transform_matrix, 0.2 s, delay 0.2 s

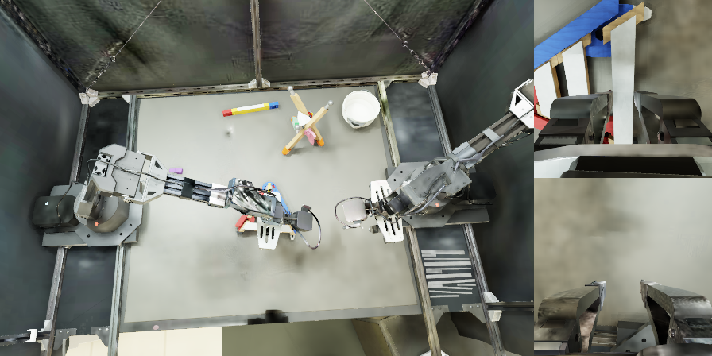R -94 -275 126, -2 17 -99, 100 9 0, 33. L -75 -2 37, -1 -1 -100, -99 13 1, 19. Camera -283 1 1022, 34 -1 -94, -5 -100 -1
right matrix: -0.088 0.996 -0.018 -0.094 0.981 0.090 0.170 -0.275 0.171 -0.003 -0.985 0.126; gripper: 0.033
left matrix: -0.128 -0.992 -0.012 -0.075 -0.992 0.129 -0.014 -0.002 0.015 0.010 -1.000 0.037; gripper: 0.019

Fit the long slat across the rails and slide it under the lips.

right matrix: -0.088 0.996 -0.018 -0.094 0.981 0.090 0.171 -0.275 0.172 -0.003 -0.985 0.126; gripper: 0.034
left matrix: -0.121 -0.993 -0.010 -0.070 -0.993 0.121 0.004 0.001 -0.002 0.010 -1.000 0.029; gripper: 0.034
